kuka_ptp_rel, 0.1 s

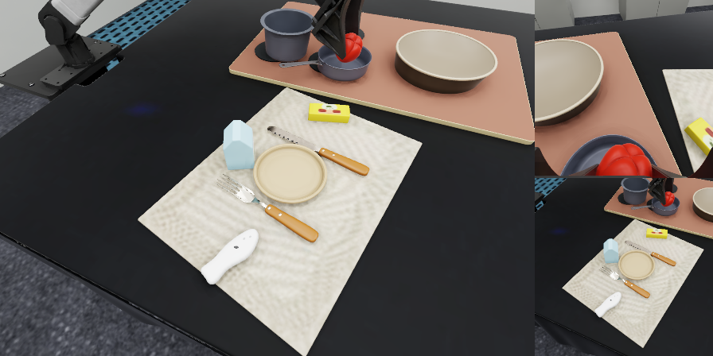R joints 23 150 136 -25 31 22, 630 187 72, 82 -22 -53, -25 -97 1, 50. Camera 702 -392 374, -25 53 -81, 92 40 -2

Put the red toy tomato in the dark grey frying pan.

PTP_REL {A1 0.02, A2 0.18, A3 -0.29, A4 0.48, A5 0.00, A6 0.00}
GRIP(10.0)
